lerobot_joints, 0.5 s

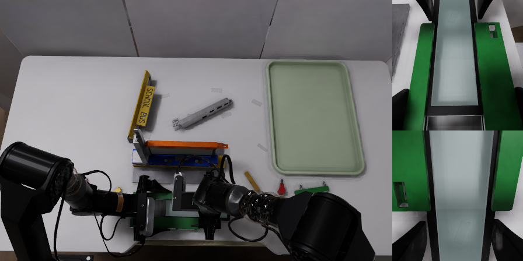R joints 59 113 -57 -5 40 -27, 169 -38 26, 1 -2 -100, 100 -1 1, 57. L joints -18 120 -20 67 -54 9, 164 78 20, 0 -79 -61, -100 2 -2, 93. Camera 32 2 929, 37 0 -93, 2 -100 1
{"right_j1.pos": 59.5, "right_j2.pos": 112.8, "right_j3.pos": -57.4, "right_j4.pos": -4.8, "right_j5.pos": 39.6, "right_j6.pos": -26.5, "right_grip.pos": 57, "left_j1.pos": -18.3, "left_j2.pos": 120.1, "left_j3.pos": -19.5, "left_j4.pos": 66.7, "left_j5.pos": -54.0, "left_j6.pos": 9.2, "left_grip.pos": 93}

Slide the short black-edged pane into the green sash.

{"right_j1.pos": 59.5, "right_j2.pos": 112.3, "right_j3.pos": -57.5, "right_j4.pos": -4.3, "right_j5.pos": 39.7, "right_j6.pos": -26.9, "right_grip.pos": 69, "left_j1.pos": -18.3, "left_j2.pos": 120.1, "left_j3.pos": -19.5, "left_j4.pos": 66.7, "left_j5.pos": -54.3, "left_j6.pos": 9.2, "left_grip.pos": 52}
